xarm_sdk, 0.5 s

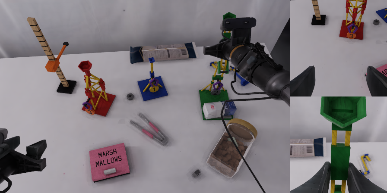R 524 -244 222, 86 -6 -50, -6 -100 1, 20. L 233 294 213, 78 -15 -61, -19 -98 0, 60. Camera 3 5 707, 58 1 -82, -4 -100 -4
right.set_servo_cartesian([524.5, -244.4, 221.7, 178.6, -59.9, -2.2])
right.set_gripper_position(163)
left.set_servo_cartesian([233.5, 293.7, 212.9, -179.9, -52.5, -11.1])
left.set_gripper_position(487)

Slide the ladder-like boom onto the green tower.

right.set_servo_cartesian([522.2, -246.7, 206.3, 178.7, -55.1, -3.4])
right.set_gripper_position(144)
left.set_servo_cartesian([233.5, 293.6, 212.9, -179.9, -52.6, -11.2])
left.set_gripper_position(492)
